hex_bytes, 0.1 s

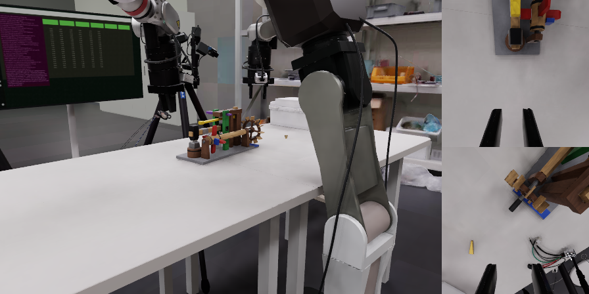R 142 129 1384, -3 100 2, -100 -3 -1, 40. L -160 133 1053, 8 99 10, 76 0 -65, 22. Camera 316, 0 24 97, 100 0 0

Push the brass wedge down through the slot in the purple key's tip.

74B73685F81081B89B891800800800800800800BFA
